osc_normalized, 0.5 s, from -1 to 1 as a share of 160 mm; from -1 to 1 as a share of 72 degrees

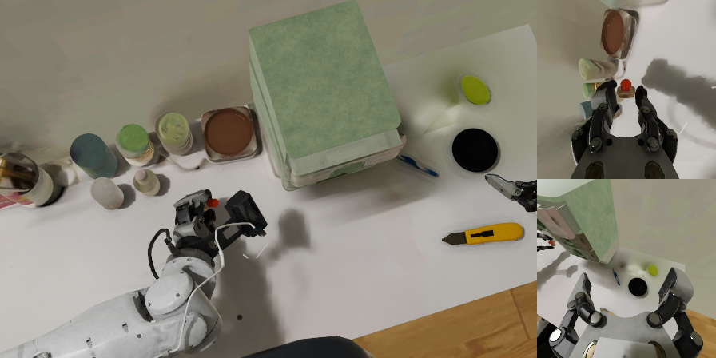R 355 -452 235, 88 36 -30, 37 -93 -1, 120. L 443 27 78, 71 -25 -66, -70 -25 -67, 30. Camera 195 -18 1213, 22 -7 -97, -29 -96 0

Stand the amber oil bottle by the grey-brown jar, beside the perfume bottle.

[0.000, 0.000, 0.000, 0.000, 0.000, 0.000, -1.00, 0.169, 0.040, -0.011, -0.330, 0.007, 0.326, 1.00]
